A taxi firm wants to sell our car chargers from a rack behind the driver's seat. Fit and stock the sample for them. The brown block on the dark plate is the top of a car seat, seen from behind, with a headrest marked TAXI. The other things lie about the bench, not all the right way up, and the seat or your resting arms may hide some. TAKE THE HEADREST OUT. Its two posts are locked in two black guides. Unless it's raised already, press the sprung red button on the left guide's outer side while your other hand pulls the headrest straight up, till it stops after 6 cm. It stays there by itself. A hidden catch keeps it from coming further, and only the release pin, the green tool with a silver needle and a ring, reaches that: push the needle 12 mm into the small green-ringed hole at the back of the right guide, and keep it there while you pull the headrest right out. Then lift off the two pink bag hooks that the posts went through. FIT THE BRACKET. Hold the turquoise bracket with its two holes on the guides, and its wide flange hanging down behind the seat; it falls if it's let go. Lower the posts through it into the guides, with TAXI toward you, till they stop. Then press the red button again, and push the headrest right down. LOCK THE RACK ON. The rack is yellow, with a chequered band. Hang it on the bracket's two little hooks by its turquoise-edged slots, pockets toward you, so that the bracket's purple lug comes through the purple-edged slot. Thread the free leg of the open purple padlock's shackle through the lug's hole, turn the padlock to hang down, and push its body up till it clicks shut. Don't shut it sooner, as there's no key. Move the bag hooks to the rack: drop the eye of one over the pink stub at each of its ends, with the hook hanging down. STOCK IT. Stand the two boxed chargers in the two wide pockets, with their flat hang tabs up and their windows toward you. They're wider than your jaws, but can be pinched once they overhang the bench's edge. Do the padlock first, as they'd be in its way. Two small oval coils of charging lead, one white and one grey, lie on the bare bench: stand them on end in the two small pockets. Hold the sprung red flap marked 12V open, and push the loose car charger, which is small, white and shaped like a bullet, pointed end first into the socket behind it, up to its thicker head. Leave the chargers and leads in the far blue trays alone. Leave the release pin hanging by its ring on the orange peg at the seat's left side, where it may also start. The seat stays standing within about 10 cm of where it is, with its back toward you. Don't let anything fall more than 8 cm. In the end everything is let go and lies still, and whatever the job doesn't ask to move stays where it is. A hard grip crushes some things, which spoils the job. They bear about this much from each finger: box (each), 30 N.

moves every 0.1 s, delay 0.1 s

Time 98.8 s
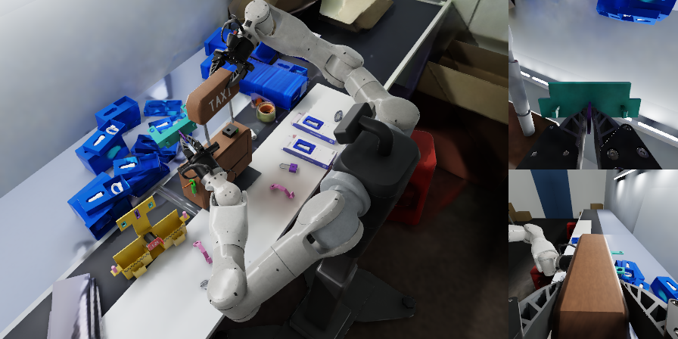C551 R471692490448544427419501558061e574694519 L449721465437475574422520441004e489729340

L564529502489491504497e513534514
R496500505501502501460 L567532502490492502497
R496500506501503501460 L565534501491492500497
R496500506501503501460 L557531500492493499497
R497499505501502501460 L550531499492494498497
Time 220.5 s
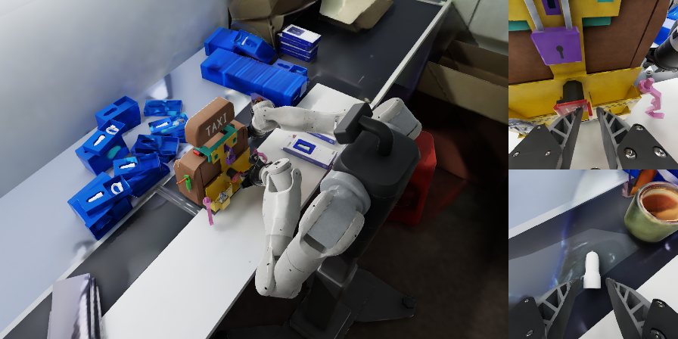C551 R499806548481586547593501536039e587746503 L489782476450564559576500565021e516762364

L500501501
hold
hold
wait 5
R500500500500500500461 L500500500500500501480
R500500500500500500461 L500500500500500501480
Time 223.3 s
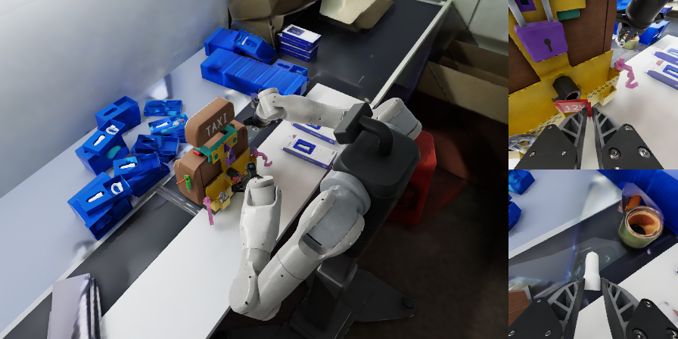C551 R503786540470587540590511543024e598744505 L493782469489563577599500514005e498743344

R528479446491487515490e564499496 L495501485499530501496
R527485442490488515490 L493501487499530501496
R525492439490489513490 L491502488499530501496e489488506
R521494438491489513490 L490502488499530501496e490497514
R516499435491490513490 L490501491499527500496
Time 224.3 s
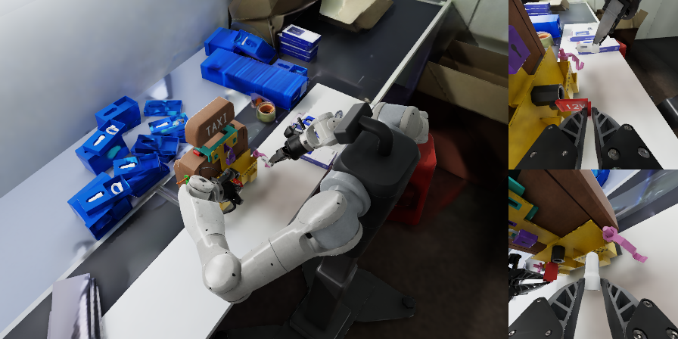C551 R514779478424565498552563558024e639743492 L487782459552565556572501431005e484728350

R482507445494495507490 L499501500
R478507456496496506490
R474505476498498504490
R472503490498498502490
R473501506
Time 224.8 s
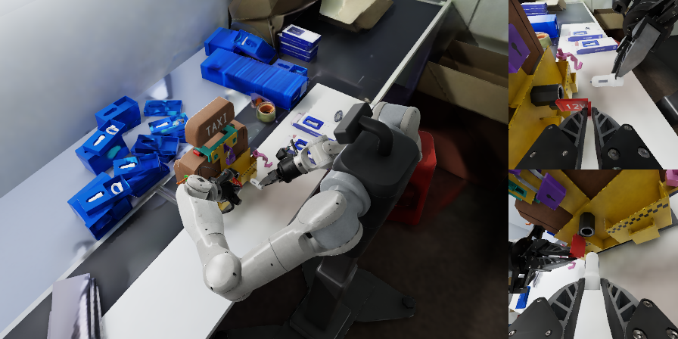C551 R502782460419557490543571557024e632755482 L487782459553564556572501430005e484729351

R476500513e478512495
R483499513e485509495
R489498510
R495500505
R498500502
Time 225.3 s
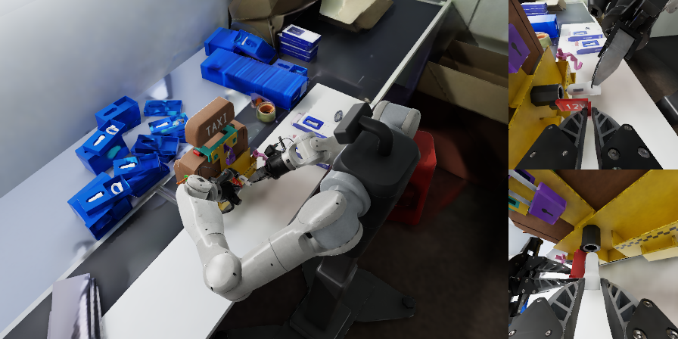C551 R495782464418557490542571557024e624759480 L487782459553564556572501430005e484729351

hold
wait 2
R498499499500501501490
R497500499
R497501497
R498501498
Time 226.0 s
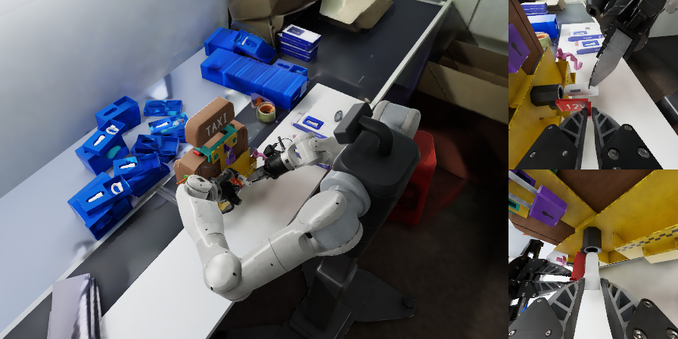C551 R494782464418556490542571556024e623759480 L487782459553564556572501430005e484729351

R497501501
R497501503
R497500502
R497500502500500501490
R498500502
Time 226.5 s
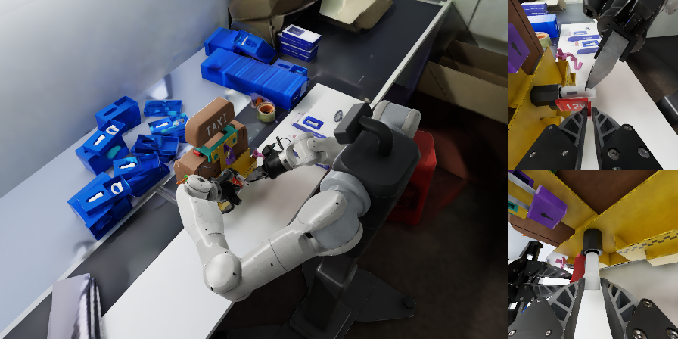C551 R492782465418556490541571556024e621760480 L487782459553564556572501430005e484729351

R498501503
R497500503
R496500503
R496500503
R498500503
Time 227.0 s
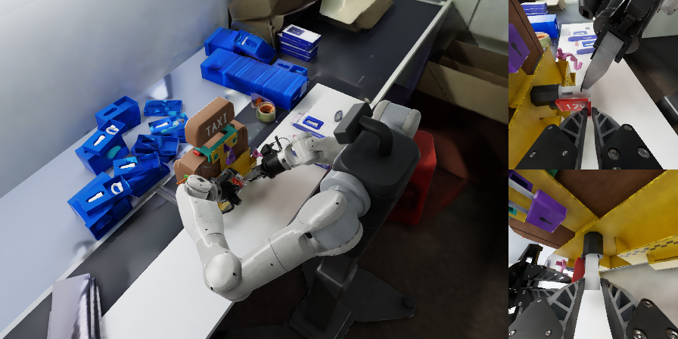C551 R491782466417556490541571556024e620760480 L487782459553564556572501430005e484729351

R498500503
R497500503
R496499503
R496499503
R497500502
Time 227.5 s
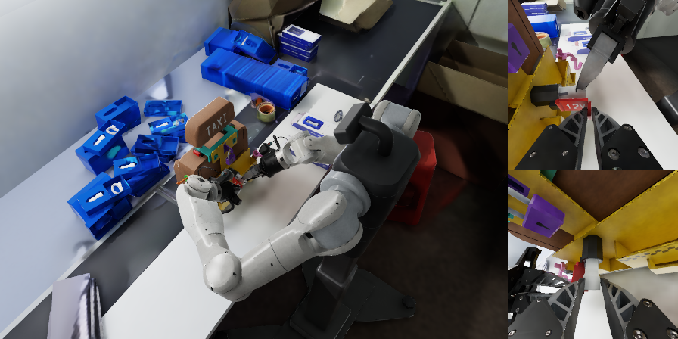C551 R489782467418556490542571556024e619760481 L487782459553564556572501430005e484729351

R498500502
R497500502
R496499503
R496499503
R498499502
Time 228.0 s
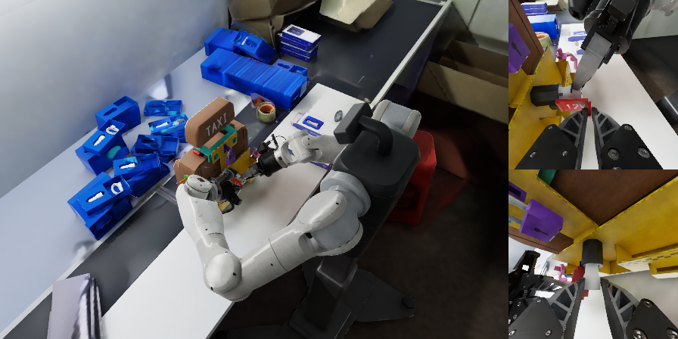C551 R488782468418556490542571556024e617760481 L487782459553564556572501430005e484729351

R497499503
R496499504
R496499504
R496498503e496503496
R497498502e497503496
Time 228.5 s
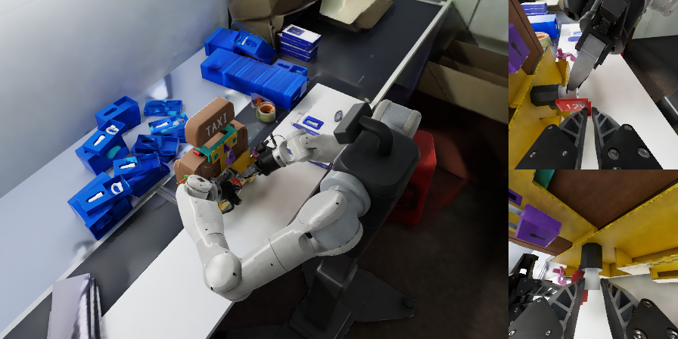C551 R487782469418556490542571557024e616761481 L487782459553564556572501430005e484729351

R497499503
R497499503
R496499503
R497499502
R497498502
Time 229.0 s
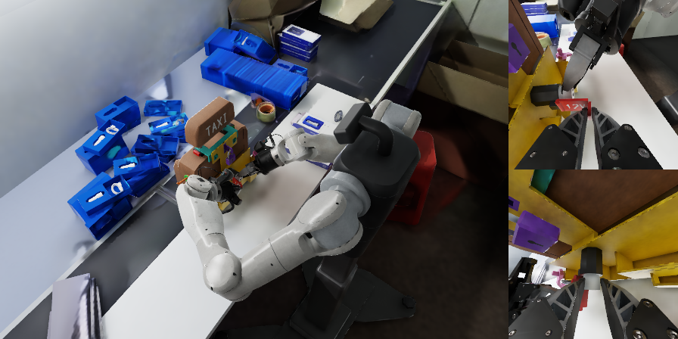C551 R485782470418556491542571556024e615761481 L487782459553564556572501430005e484729351

R497498503
R500500500
R500500500
hold
hold
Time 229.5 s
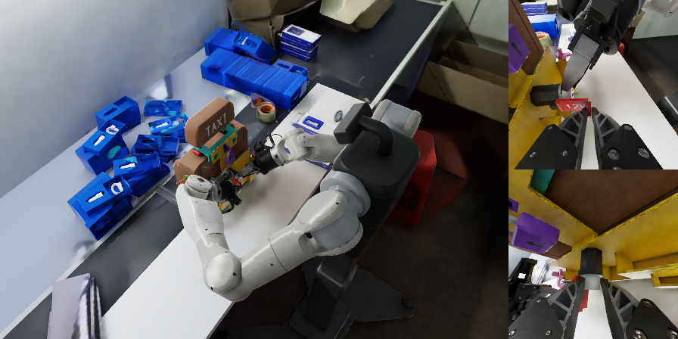C551 R485782470418556490542571556024e615761481 L487782459553564556572501430005e484729351

hold
R500500500500500500514 L500500500500500500519
R500500500500500500512 L500500500500500500519
R500500500500500499509 L500500500500500500513
hold
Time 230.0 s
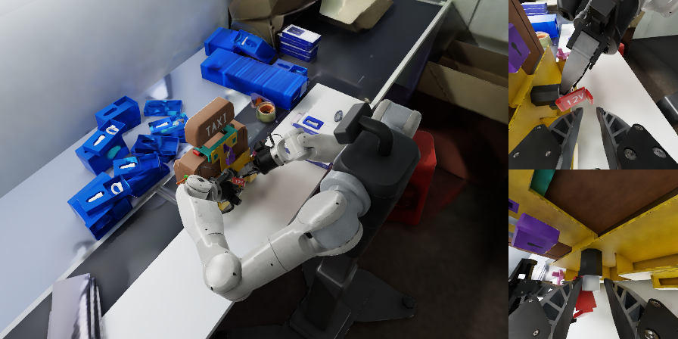C551 R485782471418556491542571556034e615761481 L487782459553564556572501430022e484729351

hold
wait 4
R503498500
R506496501
R516490502
R524485504
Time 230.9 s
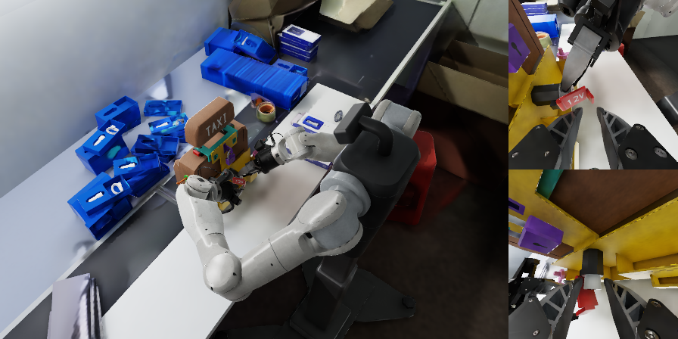C551 R488780470418556490542572556034e618760481 L487782459553564556572501430022e484729351

R532483510499503501500 L499499499
R536483515496505502500 L498497498
R541488527490512503500 L494492493
R543493539485520505500e556481471 L490487490
R544501545482524505500e552482459 L487484488
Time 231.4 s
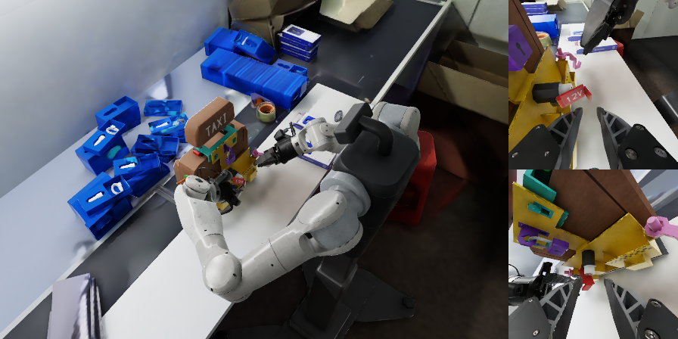C551 R506771480413549495544581538034e636753476 L485780457553564555572501430022e484728348

R543505547481526505500 L487483488501498501500
R542508548482527504500 L490484491503492504500
R540508547482528503500 L495487493505487505500
R538508546483528503500 L503491495507482506500e521498460
R537508545483528504500 L506493498508476508500e526497458
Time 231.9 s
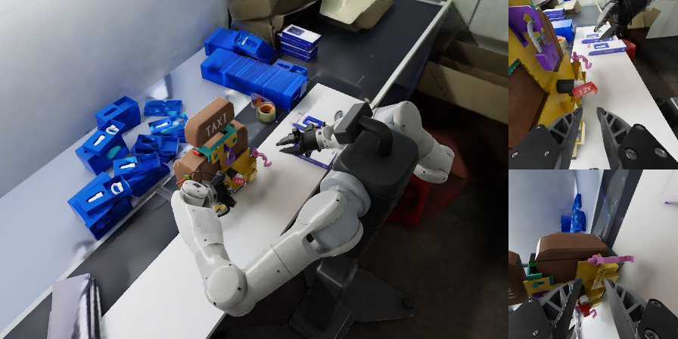C551 R525773503413543523541590485034e651748456 L479773452535563569584512447022e488724337

R537509545484528504500 L511496500507476506500
R536510545484529504500e498499477 L512497502507477505500
R535510544484529504500e495503482 L510498504507477504500
R535510542485528503500 L510499504506477503500
R534509542486529504500 L508500504506476502500e518525497
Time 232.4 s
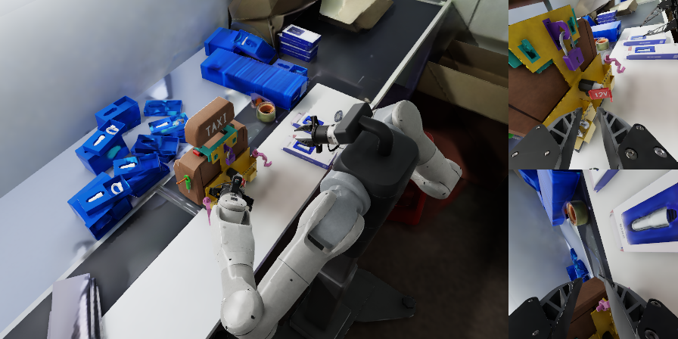C551 R544777526429548551514581443034e648750442 L480772454491555583596526494022e499726325

R533507542487529504500 L507499506506475501500e523540504
R532508540486529505500 L505500506506474499500
R531507540487529506500 L504500507507473498500
R530508538487530506500e474518510 L501503506506471496500
R530507537487530506500e472518516 L499504506505470494500e551560544
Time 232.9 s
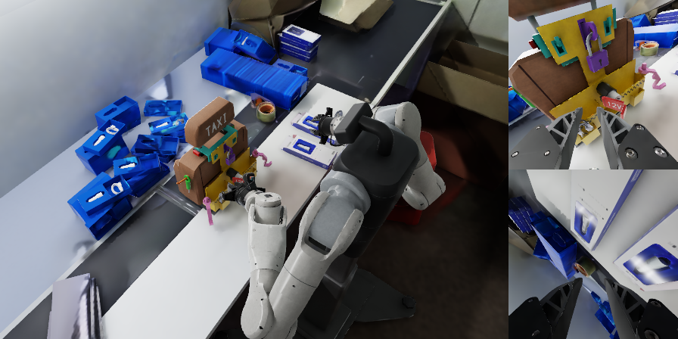C551 R561782546458559569470563428034e635758440 L480772456450546573586523545022e513746333

R528507535488529506500 L491504502503471490500e554552550
R529507535488529506500 L485505496501471487500
R527507532488528507500 L477502485499478486500
R526505531489528507500e434517516 L476503477497485484500
R524506528490527507500e407513511 L468498459496493487500
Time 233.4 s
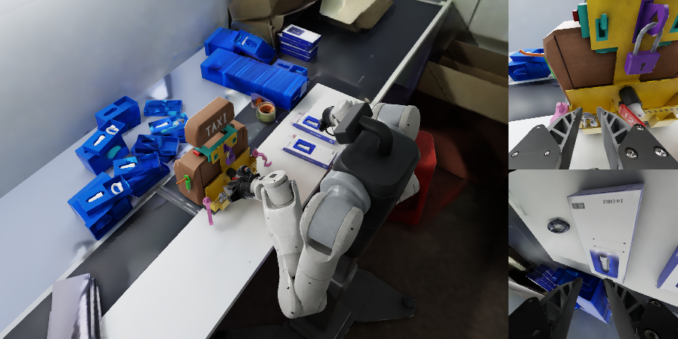C551 R577786562488571569430544443034e613765450 L471773452435560546562507578022e530763348

R519507525489527510500 L469497450496501488500e456477458
R520507524488528511500 L466492443496505494500e453461435
R521506524488530511500e407473539 L472491445497509496500
R517508521488530513500e413459546 L480494452498509498500
R514508519488529514500 L486497460499508499500e489439442
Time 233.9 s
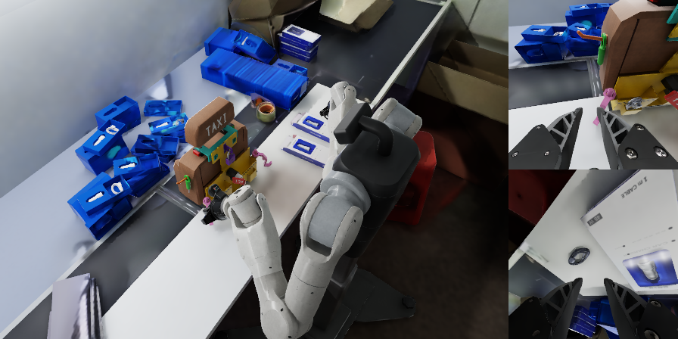C551 R589791574508584553404522481034e571757465 L458772426450571549571501570022e520747328

R515508516487528513500 L489498464499508499500e493434449
R515507515487528513500e455423564 L489499466499508500500
R509507512489524513500e472425558 L489500465500508500500
R502506509491519513500 L490501462500509500500e520465477
R502505505493513509500 L490500463500508500500e518471482
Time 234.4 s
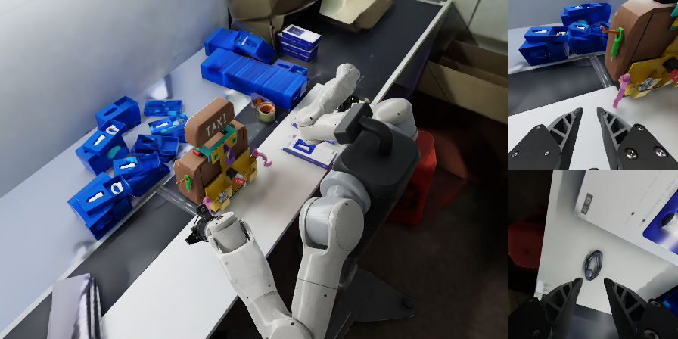C551 R598794580511595530403504524034e550728490 L453770409459570558582500557022e523725308

R502503504495509506500e503465525 L491501467499507500500
R500502501497505503500e502475515 L493501477500504500500
R498501501 L496501485
L498500493
L499500497e499494498
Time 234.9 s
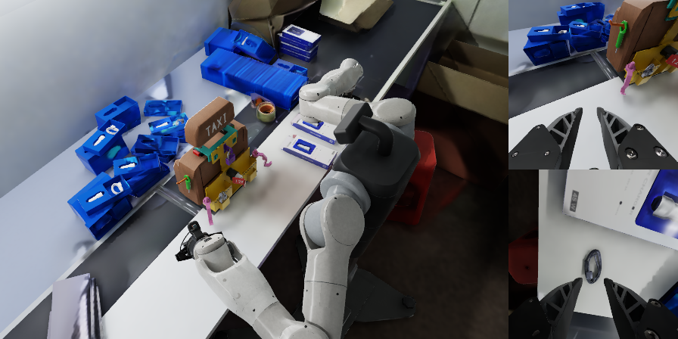C551 R598795581508596525405500531034e551717499 L450770399463571561586500551022e528718304

Le498494499
hold
hold
hold
hold
R500504500500501500517
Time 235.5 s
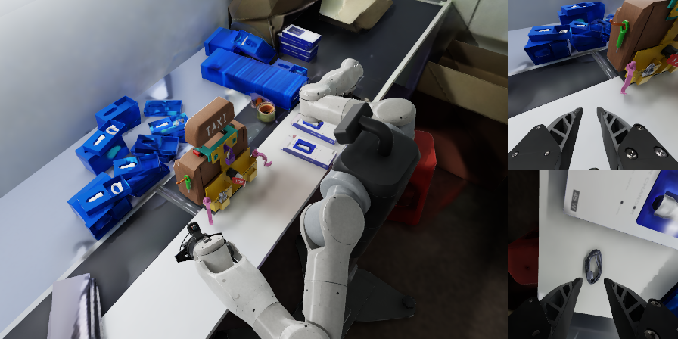C551 R598795581508596525405500531034e551717500 L450770399464571561586500551022e528717303

R499507500500503500517
R498517501500504500509
R498524503500505500500e506494508
R500526503499503500500e508493511
R496522505
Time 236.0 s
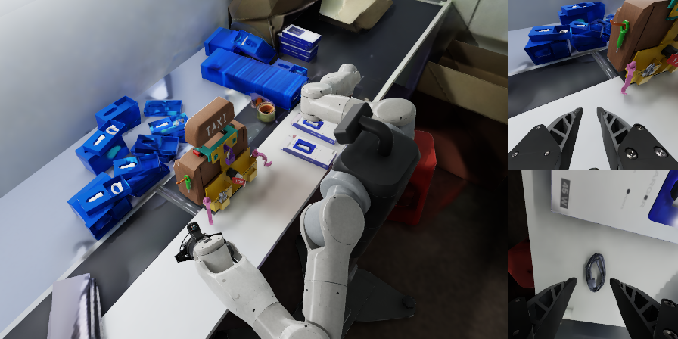C551 R599804582511596524407501538051e553717501 L450770398463571561586500551022e528716303

R498516504
R500511501
R501506500
R501502500
hold
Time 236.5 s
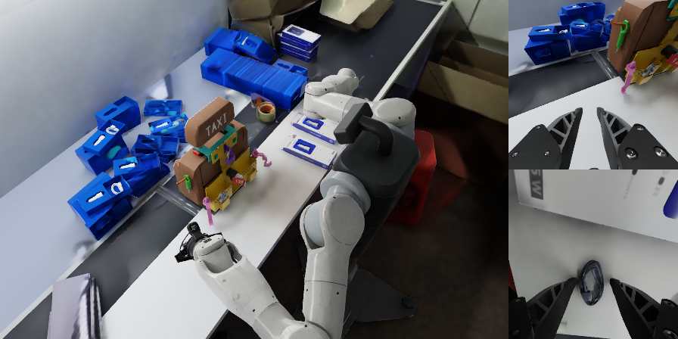C551 R598808583510597524407500538051e555717503 L450770398463571561586500551022e528716303

hold
hold
R501500500500501500460
R501500500500501500460
R499501500500500500464
R499500500500500500469
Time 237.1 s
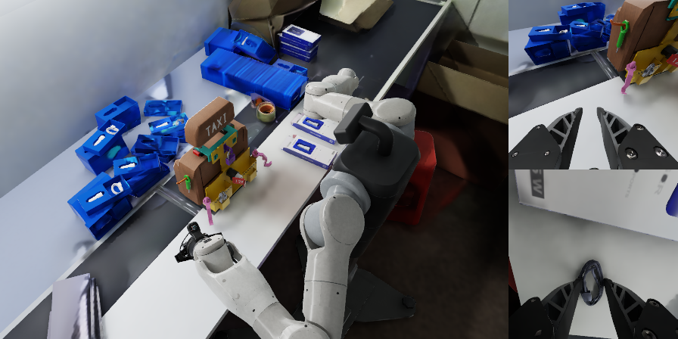C551 R598808583510597524408500538032e555717503 L450770398463571561586500551022e528716303

R500500500500500500469
R500500500500500500469
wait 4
R500494500
R500488500
R500478501
R500473500
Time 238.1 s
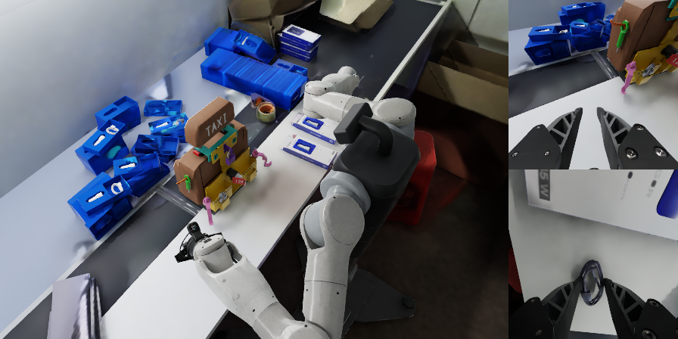C551 R598804583510597524408500538032e554715503 L450770398463571561586500551022e528716303

R502475498502497501490
R503481494502494502490e493493495
R509488486503489502490e494500494
R510492482504485504490
R516498472504482505490
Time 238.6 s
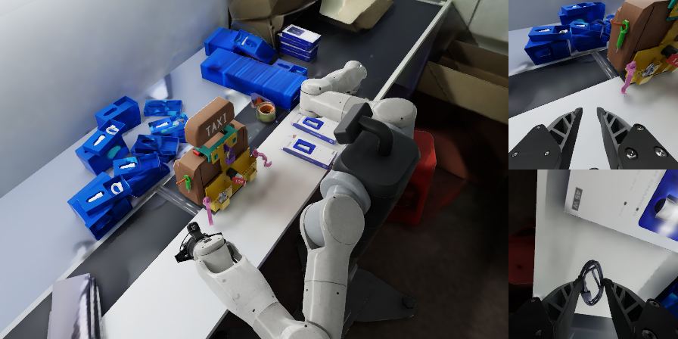C551 R599796579500596529403493521032e552715501 L450770398463571561586500551022e528716303

R517501468504479506490
R518506460502476507490e513530500
R520508457501474509490e521528508
R523509457500477506490
R517508462499481507490
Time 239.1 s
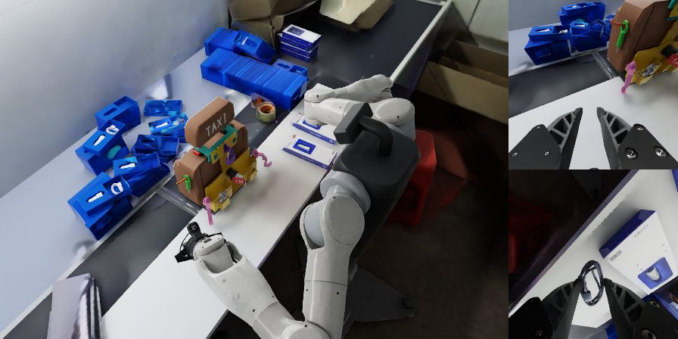C551 R607798560472592528406479475032e560719505 L450770398463571561586500551022e528716303

R510508459497479509490e536453542
R505508457496476511490
R503509451493474512490
R504510444491473511490
R501509441488475509490
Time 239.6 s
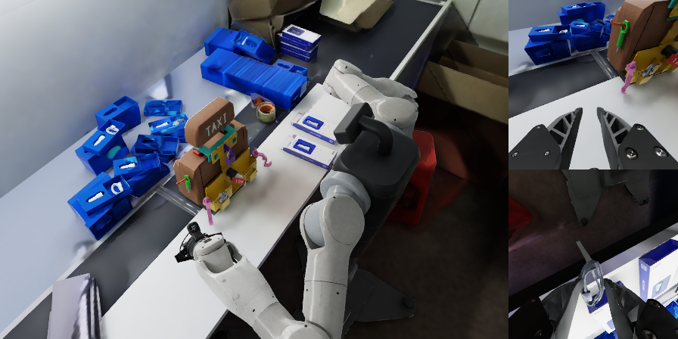C551 R612803533451587499432460439032e576708519 L450770398463571561586500551022e528716303

R498510437484475506490
R494509436481479502490
R491508434479482500490
R482505434476488497490
R476502437473494494490e475506489
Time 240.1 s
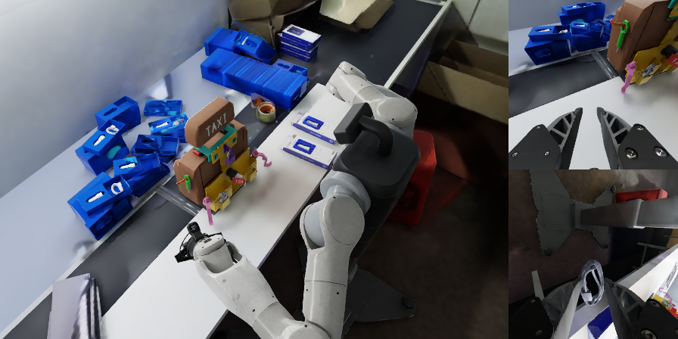C551 R607807500455576452455435439032e577710518 L450770398463571561586500551022e528716303

R468498443471501493490e481499492
R459495453471507492490
R456492462472511493490
R457491470473514493490e508493506
R455489479475518494490e522489513
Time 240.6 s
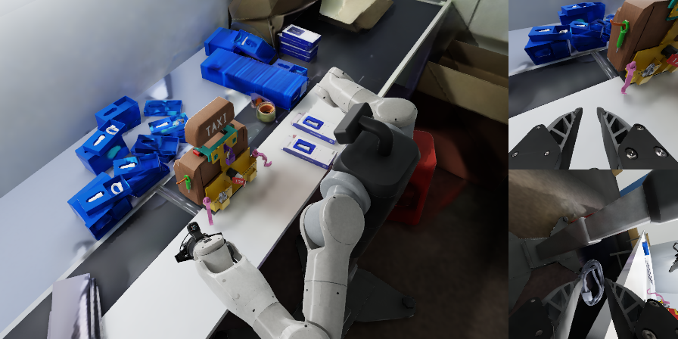C551 R589804476455548424439422487032e571712516 L450770398463571561586500551022e528716303

R452489486477520495490
R453488491477522495490
R454487494478523495490e529497511
R454486497479524496490e529498510
R452485500480526497490
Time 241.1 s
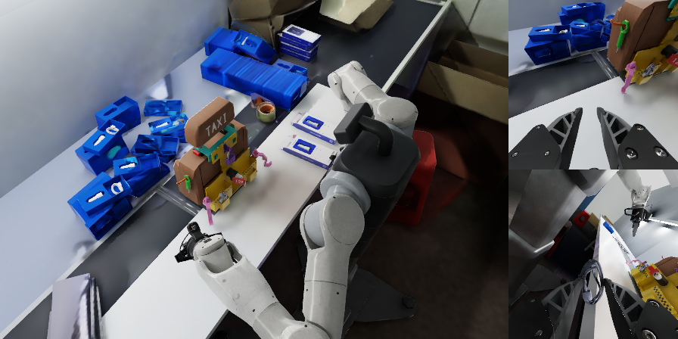C551 R564798472429523434438435544032e583709521 L450770398463571561586500552022e528716303

R454486502481526497490
R457486502481526497490e525502505
R457486504482527497490e531501506
R455484507482528498490
R455484506483528499490
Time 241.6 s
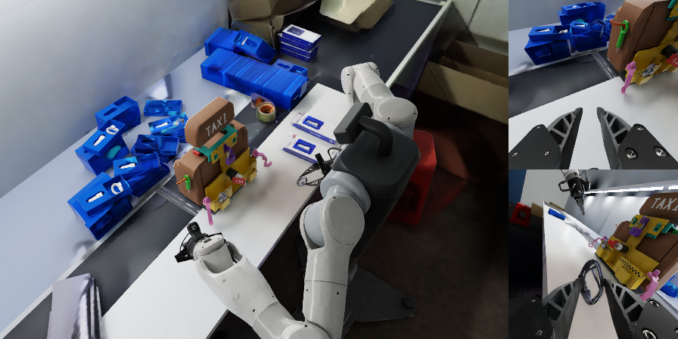C551 R540791476405512472469460586032e592710522 L450770398463571561586500552022e528716303

R457485506484528498490e516509500
R457485506484527498490e520511500
R456483512485529499490
R456483510486529499490
R456484507486528498490e492525491
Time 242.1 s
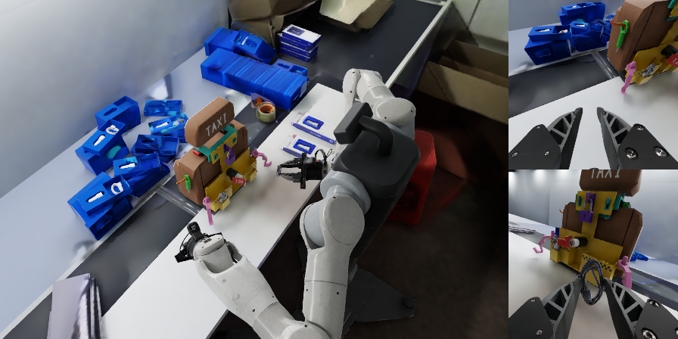C551 R518785483404516523520485597032e594718520 L450770398463571561586500552022e528716303

R460485506488525499490e497529490
R465486509490524500490
R471489506493519499490
R478492506494516500490e511539480
R487497505495511500490e509530484
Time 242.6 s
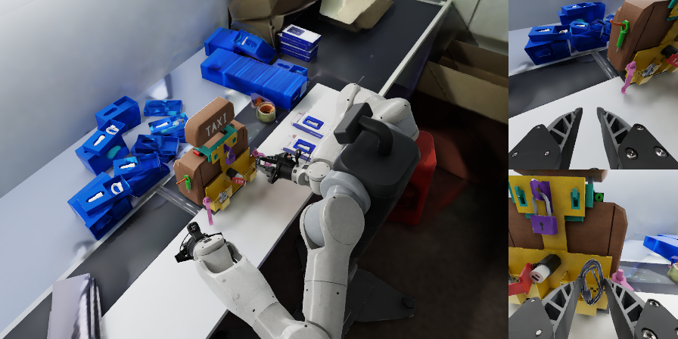C551 R501778488419523554555497583032e592731515 L450770398463571561586500552022e528716303

R493500503496507499490
R496499502499503500490
hold
hold
hold
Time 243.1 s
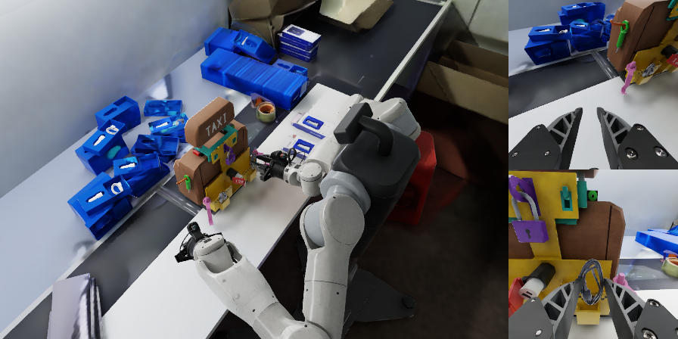C551 R499778489423525558560499580032e594738510 L450770398463571561586500552022e528716303

hold
R499501499501500502490
R497502500502501503490
R498504500502501503490
R498504501502500503490
R498504501503500503490
R498504500503500503490
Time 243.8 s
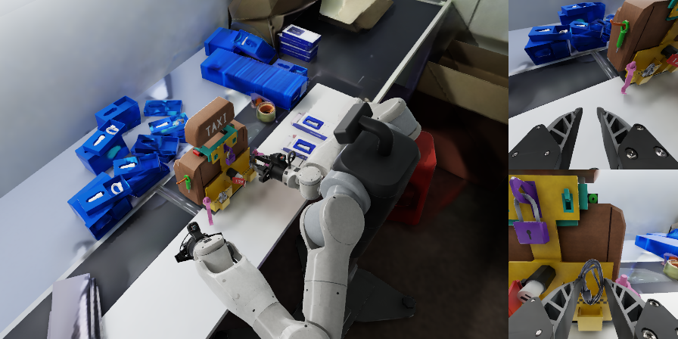C551 R497779489422518560561500579032e594741509 L450770398463571561586500552022e528716303

R498505499502500503490
R499504500
R500504500
R500504500501500500490
R500505500
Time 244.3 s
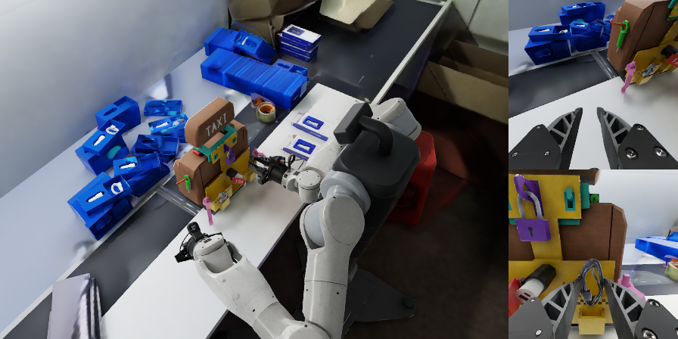C551 R497780489421514560561500579032e593742507 L450770398463571561586500552022e528716303

R500506500
R500505500
R500504500
R500504500
R500505500
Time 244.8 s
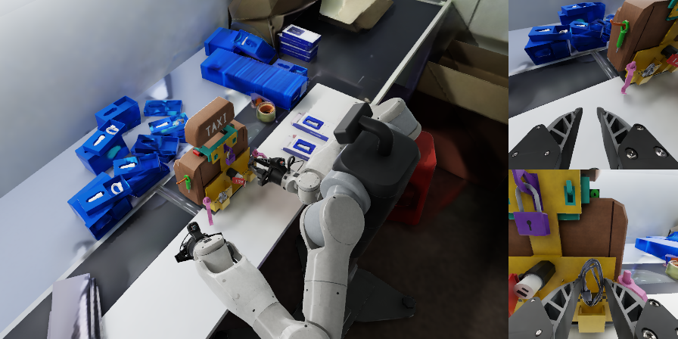C551 R497782489421514560561500579032e593743507 L450770398463571561586500552022e528716303

R500506500
R501505500
R501504500
R500504499
R500505499
